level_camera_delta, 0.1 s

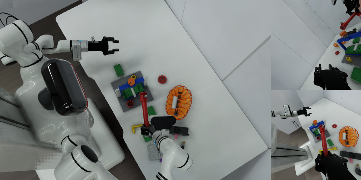R 43 1152 155, -29 86 43, 96 28 8, 22. L -103 1201 558, 99 13 7, -4 71 -70, 36. Camera 1347, -1 96 27, 100 1 0

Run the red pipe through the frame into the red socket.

R494534506505490492478 L500500500500500500501
